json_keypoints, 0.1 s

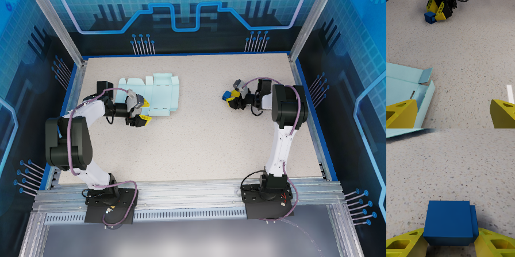R 466 -211 19, 47 77 -43, 85 -53 -2, 40. L 318 164 140, 17 -88 -44, -98 -19 0, 64. Camera -197 -8 958, 47 -1 -88, -3 -100 0
{"right": {"points": [409.1, -303.6, 70.1, 440.4, -195.2, 19.4, 491.5, -227.4, 18.2]}, "left": {"points": [297.5, 270.1, 192.5, 276.9, 156.4, 139.6, 359.2, 172.3, 139.8]}}

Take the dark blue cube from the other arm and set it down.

{"right": {"points": [409.4, -306.2, 69.0, 458.8, -210.5, 15.1, 475.5, -221.5, 14.6]}, "left": {"points": [296.0, 270.2, 190.4, 274.7, 156.4, 137.6, 357.4, 172.3, 137.3]}}
